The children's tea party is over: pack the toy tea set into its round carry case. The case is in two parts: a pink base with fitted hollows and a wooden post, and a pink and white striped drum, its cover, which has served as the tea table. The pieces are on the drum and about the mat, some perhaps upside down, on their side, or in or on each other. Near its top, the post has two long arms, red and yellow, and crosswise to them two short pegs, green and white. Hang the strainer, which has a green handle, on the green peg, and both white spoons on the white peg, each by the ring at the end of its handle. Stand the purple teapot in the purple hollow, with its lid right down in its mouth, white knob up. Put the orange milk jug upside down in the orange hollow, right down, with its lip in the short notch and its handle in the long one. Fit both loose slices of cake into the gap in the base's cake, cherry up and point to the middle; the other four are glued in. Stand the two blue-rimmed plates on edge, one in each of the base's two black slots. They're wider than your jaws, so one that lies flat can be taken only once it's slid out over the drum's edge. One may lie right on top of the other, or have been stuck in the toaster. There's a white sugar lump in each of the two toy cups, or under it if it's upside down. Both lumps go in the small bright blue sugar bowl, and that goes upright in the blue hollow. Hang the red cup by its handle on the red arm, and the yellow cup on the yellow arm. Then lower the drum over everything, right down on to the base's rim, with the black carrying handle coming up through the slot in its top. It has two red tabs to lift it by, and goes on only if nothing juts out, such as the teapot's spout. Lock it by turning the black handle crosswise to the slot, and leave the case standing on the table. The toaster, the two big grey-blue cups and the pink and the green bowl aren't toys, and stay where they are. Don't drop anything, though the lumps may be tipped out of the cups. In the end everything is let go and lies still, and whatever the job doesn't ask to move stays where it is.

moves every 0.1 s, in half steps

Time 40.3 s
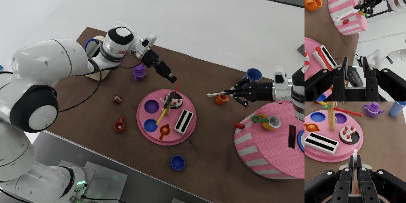C565 R582660337423557528520480596007e592585212 L528655350573527437500408461032e414598300

R500490528500474526493 L592500526484524465500
R500492526500474528493 L593500528484524465500
R501494525501474525493 L586498528486522465500
R501494525500472528493 L582496513488518470500
R499492524501468530493 L577492500490514474500
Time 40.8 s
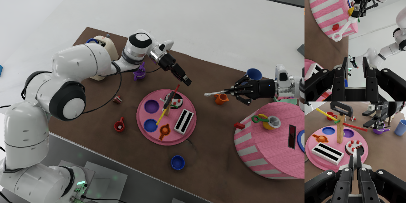C565 R581657337410541515508481598007e597592221 L545660349566511426482407469032e424616313

R499494524499474524493 L556484500492510480500
R499496524500470526493 L541476495493506483500
R495496521499466530493 L528470495495502487500
R494492517499462535493 L512470504496500489500
R498496518499460537493 L501472514498498490500
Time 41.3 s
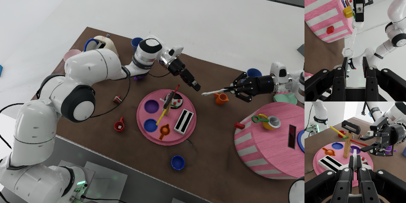C565 R579653337403522498493480598007e604602232 L554661343563507423476407472032e430623314

R491502516501462534493 L496474523499498492500
R484506515499468530493 L495474526499498492500
R485508512499476520493 L495476526499498492500
R484510508497484510493 L495476526497498493500
R485506506496490501493 L494480524497498493500
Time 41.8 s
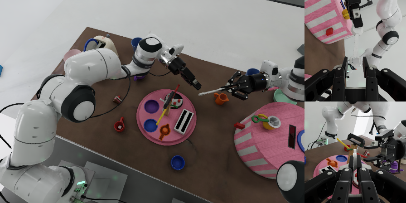C565 R576653338402506484483476595007e609615241 L554659344564506423475408471032e430623314

R484504504496492500493 L494486517496498495500
R483504500495494498493 L493492509
R480508499495494498493 L496496501
R478510498495496498493
R480510499494496496493
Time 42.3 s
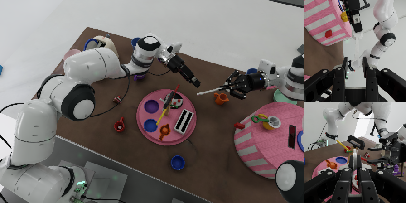C565 R573652338402505482481475595007e609616242 L553658346565504424473408473032e429624315

R485512500494496496493
R488512498494498496493
R491512499494498496493
R491512499494498496493
R491512499494498496493
R493512498494498496493
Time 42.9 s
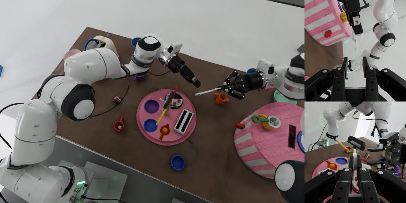C565 R572652338402505481481475595007e608616242 L554658346565503424473408473032e429624315

R496512500494498496493
R500512500
R502510499
R504510500
R503508501
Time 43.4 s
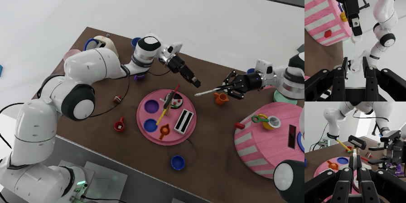C565 R571653338402506481480478595007e608616242 L554658346565503424473408473032e429624315

R502506499
hold
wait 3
L505504490501500497500
L509508479
L515508473
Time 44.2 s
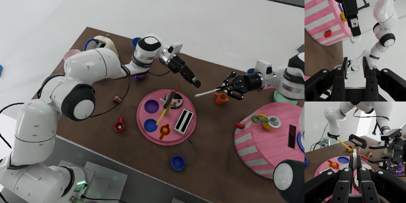C565 R572654337402506481480478595007e608616242 L554658345564503423473407474032e429624315

L520508469
L522506470
L521506472503498497500
L517506478505496496500
L515506479505496496500
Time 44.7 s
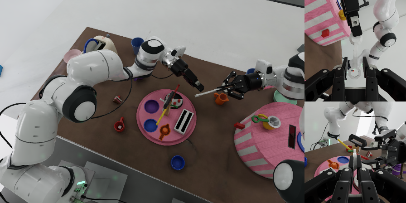C565 R572654337402507481480478595007e608616242 L557658341563503423473407475032e431624314

L513506480505496496500
L513506478
L512504480
L509504486
L506504489
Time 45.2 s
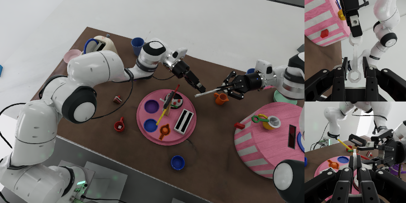C565 R572654338402507481480478595007e608616242 L558659339563502423472407474032e431623313

L503504492
L504504494
L504504494
L503502492
L502502493
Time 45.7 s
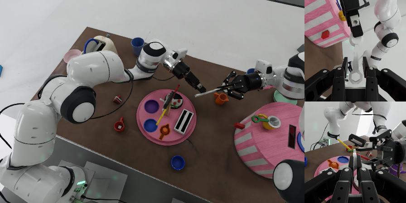C565 R572654338402507481480478595007e608616242 L559659338564503423472408473032e431622313

L499500496
hold
hold
L500500504
L498500505
L500500504
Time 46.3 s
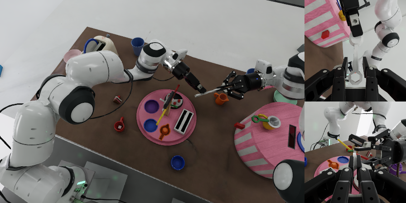C565 R572654338402507481480478595007e608616242 L559659338565504424472408472032e431621312

L500500504497500499468
L501500502497500499468
L500500500498502501469
L500500500498502501486
L500500500498502501490
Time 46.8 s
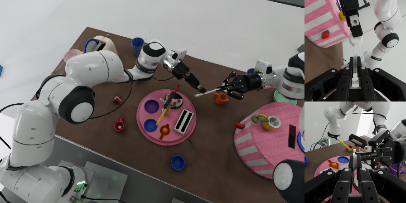C565 R572654337402507480479478595007e608616242 L559659338565503424472408472010e431621313

L500500500498502501490
L500500500500502500490
hold
hold
hold
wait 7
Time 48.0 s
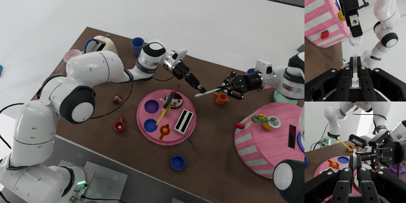C565 R572654337402507480479478595007e608616242 L559659338564502423471408473010e431622313

hold
hold
R500500500500502500522
R500500500500502500522
R500500500498502501522
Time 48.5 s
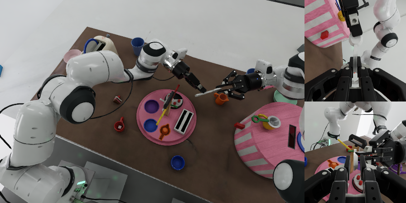C565 R572654337402507480479477595024e608616242 L559658338564503423471408473010e431622313

R500500500498502501510 L499504498
L499506498
L499506498
L501506497
L501504497
L501504497
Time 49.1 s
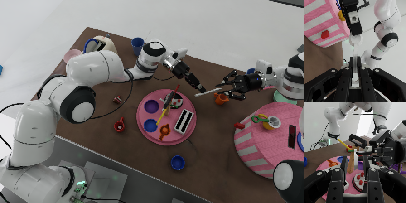C565 R572654337402507481480478595029e608616242 L559659338564503423471408472010e431622313

hold
R499498503
R502494499497504499500 L490500513
R505492496495508498500 L476500527
R512486487484518493500 L460496546493494509490
R517478478477528490500 L447490562486488518490
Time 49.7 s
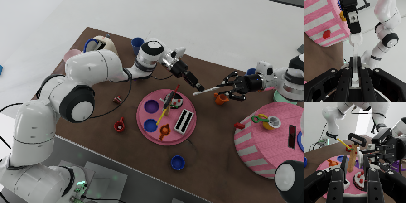C565 R573655338402507484483481597029e608614240 L557659341565503424474407474010e429622314

R524470467471536488500 L440484567477482528490
R527462455469540486500 L437480568473478534490
R530460450466542485500 L435476564472476537490
R526460451466544485500 L437470557470474540490
R522464453466544485500 L441468551470472540490
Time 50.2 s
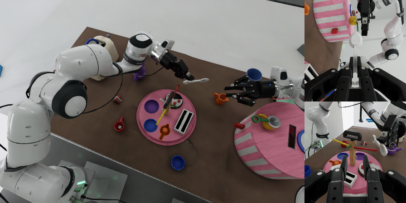C565 R579651333402517505505502600029e604597227 L546658355572507431497401488010e423618315

R521466455467544487500 L443468551469470540490
R522470457467544487500 L444472548468468538490
R522470457469544486500 L443474546468468538490
R522470457469544486500 L441478541467468537490
R522470457468542485500 L437482536467466537490
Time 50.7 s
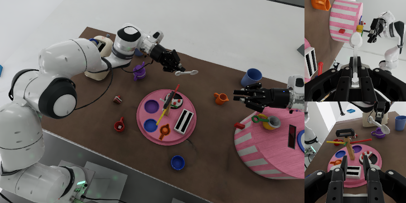C565 R585647327408528526532521592029e597585209 L536656364579515440524403507010e417610311

R522472457467540483500 L434486528467466537490
R523472454467540483500 L431490521467466537490
R524472456467540483500 L427494512467466537490
R524472456467538483500 L425500506468468538490
R524472456469538482500 L424506498468468538490
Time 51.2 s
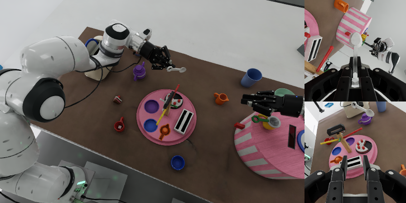C565 R590644321420544541557535574029e589579192 L526656369583524450544416531010e413602305

R524472458469538482500 L422510492470468540490
R524470458469540482500 L422518483471470541490
R523470461469540482500 L420522476471470541490
R523468461469540482500 L421524469472470543490
R525468460469538482500 L423526464472470543490
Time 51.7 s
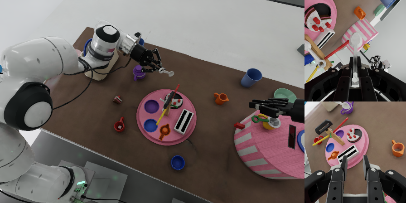C565 R595640314437561547577542549029e582577179 L515661368583536457556437554010e409594297

R530468460470538484500 L424530455471470541490
R531468460470540484500 L426532449471470541490
R534468461470540484500 L427534445471470541490
R534468461471540481500 L428536442472470543490
R536466460471540481500 L429536440472470543490
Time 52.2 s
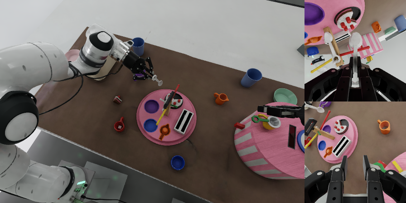C565 R601637307455577545589541519029e577577171 L504669360578549461559465573010e406588287

R537466462471542481500 L429536440471470541490
R537464464471542481500 L431534439473470541490
R537460464469540482500 L433536438473472541490
R537456464470540484500 L456532438477474535490
R538454466468538485500 L480528437483478528490
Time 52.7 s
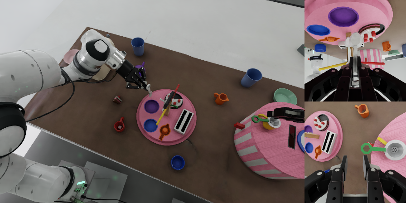C565 R607635300475589537594532487029e571578167 L496676351570560461553493585010e404585279

R532458472476530488500 L510522442490484519490
R525462482483522490500 L523516450496490512490
R519468488489514494500 L529510459498492507490
R516472492491512495500 L525506466500492504490
R514472492493508494500 L519502473501492502490
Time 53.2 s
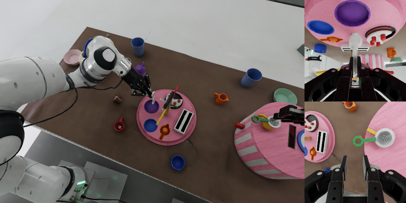C565 R609633297483593531593526473029e570578168 L501680344567564461551499586010e405584276

R513474495494506496500 L515498479500492500490
R512474497496504495500 L512496482500492500490
R510474498 L511494485499492498490
R510476498 L513496484499492498490
R508476499 L514496486499490498490
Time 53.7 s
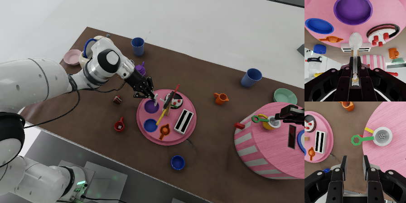C565 R610632297485594530593524471029e570578168 L504681342566565461552499585010e406584276

R506478500 L514496486499490498490
R505484502 L511494489499490496490
R503494503 L505492491497490497490
R503502503 L502492495497490497490
R501506504 L502492495497490497490
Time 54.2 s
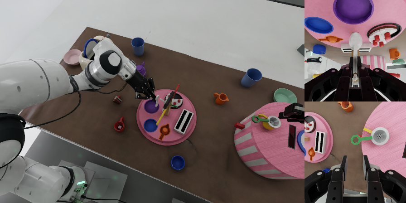C565 R611629296486594530593523470029e570578168 L505682341565565461552499586010e406584276

R501506504 L502492495499490496490
R501504504 L502492495499490496490
L500492494499492496490
L495492493
L494492496
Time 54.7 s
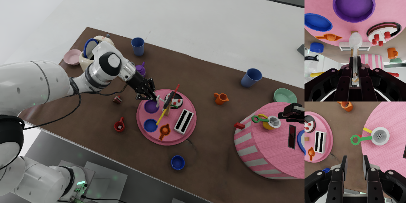C565 R611630296486594529593523470029e570578169 L506681340568564463549500587010e406583275

L495492498
L498496501
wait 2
L503504501
L503504501
L501504502
L501502504
L501502504
L501502504
L501502504
L501502504
L503502503
L503502501
hold
L503502501
L505502502
L507500502
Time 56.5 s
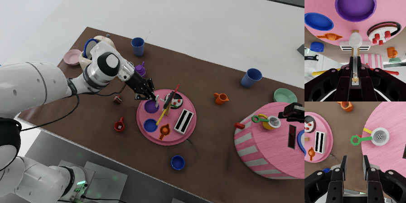C565 R611629297486594530593523470029e570578169 L505681340568564463548500588010e405583273

L509500501
L509500501
L508498499
L508498499
L511498500
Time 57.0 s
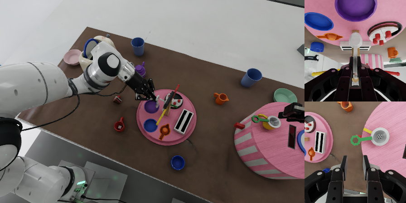C565 R611629297486594530593523470029e570578169 L506681339568564463548500588010e406583274

L511500500
L511500500
L511500500
L511498500
L510498498
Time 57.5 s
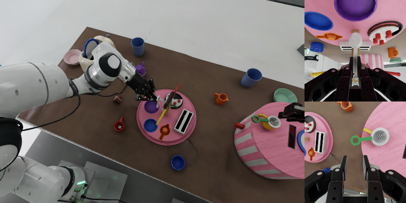C565 R611629297486594530593523470029e570578169 L507681339568564463548500588010e406583274

L510498498
L512498497
L516500496
L519502495
L521502494
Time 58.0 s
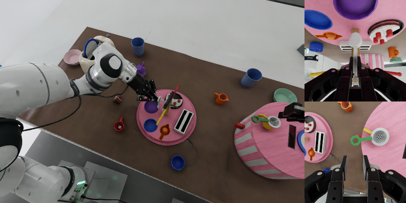C565 R611629297486594530593523470029e570578169 L508682338568563463548499588010e406583274

L522502491
L523502493
L523502493
L519504495
L516506496
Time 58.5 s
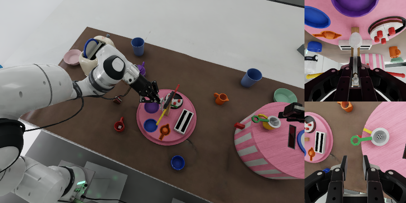C565 R611629297486594530593523470029e570578169 L511682337568563463549499587010e407583274

L512506497
L508502499
L506502500
L506502500
L506502500
L506500500
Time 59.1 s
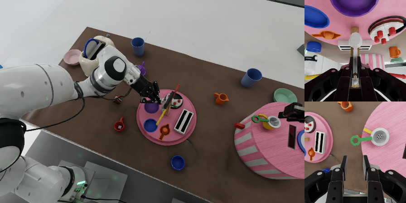C565 R611629297486594530593523470029e570578169 L512683337568563463548499587010e407584274

hold
hold
hold
hold
L497498503
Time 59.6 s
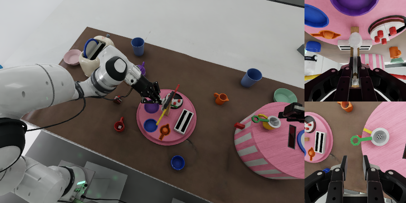C565 R611629297486594530593523471029e570578169 L513683336568563463548499588010e408584275

hold
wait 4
L497500499500500500514
L497500499500500500514
L497500499500500500514
L497500499500500500505
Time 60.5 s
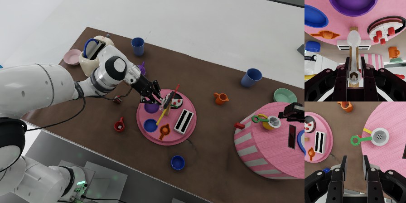C565 R611629297486594530593523471029e570578169 L512683337568563464548499588024e408584275

L499500496
L500500496
L500500496
L500500496
hold
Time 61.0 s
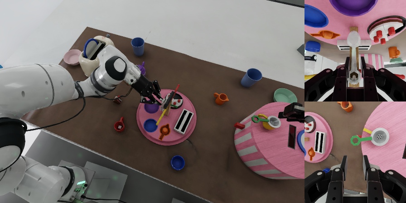C565 R611629297486594530593523471029e570578169 L512683337568563463548499588024e408584275

hold
hold
R500502500498506501500 L490492502
R501502502498510501500 L483486507
R501504504494524502500 L463468515503502501500
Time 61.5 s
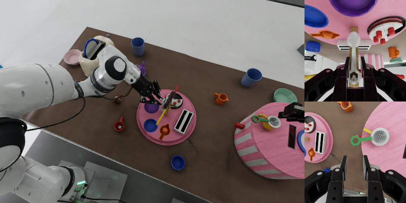C565 R611629297486594530592524469029e570578169 L512683337568563464548499588024e407584274

R503506507491538504500 L442450523505506502500
R502508510488548503500 L423436524515514505500
R503508514486552501500 L407432520526524507500
R504504511489540500500 L426448510522520506500
R509500512490540502500 L426450503529526508500
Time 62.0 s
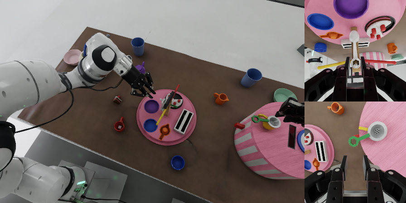C565 R610632298491596526581522446029e570578171 L501673342565567464554493584024e404582270

R511498513488546503500 L421454501533530508500
R513496510490536502500 L435466500527526509500
R509498512488540503500 L426460503529528508500
R508498510486544503500 L418456504534532510500
R508498510484552502500 L407450509539536511500
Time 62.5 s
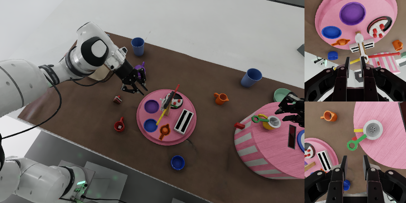C565 R612633300496597523564520426029e570578174 L491667343557575466567481572024e400580264

R508498510484554502500 L400442509543538511500
R508498510483556505500 L398440508543538511500
R508500510483556505500 L400440507543538511500
R510500509483556505500 L399442505543538511500
R511500511483556505500 L402444507544538513500
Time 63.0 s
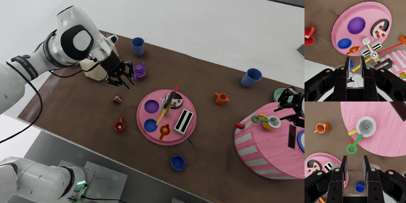C565 R612634301500599515536514408029e572578179 L476657346547585475582469548024e396579255

R509498512483556505500 L402446507544538513500
R509498512483556505500 L401446505544538513500
R509498512483558505500 L399446505542538514500
R509498512484558504500 L396446504542538514500
R509508512484552504500 L396446502542538514500
